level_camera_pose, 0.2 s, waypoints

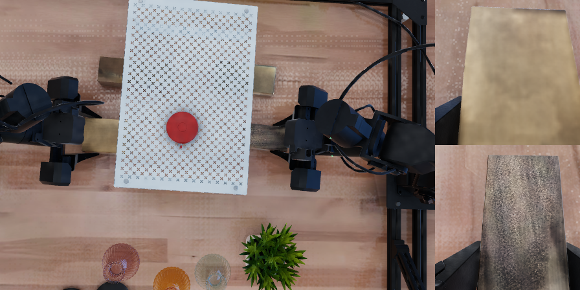R 184 813 68, -64 76 7, 10 0 99, 46. L -164 820 72, 69 72 -4, -6 1 -100, 64. Camera 846, 8 99 7, 100 -8 0
R546703267436576507510500599046 L459705268569572496494501400064

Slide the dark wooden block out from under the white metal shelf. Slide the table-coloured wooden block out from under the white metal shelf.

R555704266436576507510500600032 L450705268569573496494500400049
